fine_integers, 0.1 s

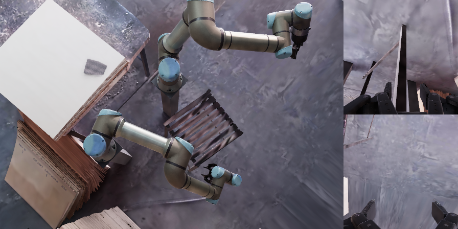R -441 -812 237, -36 1 -93, 21 -97 -9, 88. L -538 -56 -411, 54 25 -81, -42 91 0, 49. Camera -397 125 1797, 13 -14 -98, -73 -68 0
-44070,-81211,23672,-30208,-3403,5696,8759,-53784,-5602,-41133,-5347,24601,1767,4881

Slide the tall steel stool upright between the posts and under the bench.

-44042,-81204,23671,-30209,-3383,5696,8760,-52937,-6055,-41868,-5899,24291,2058,4784
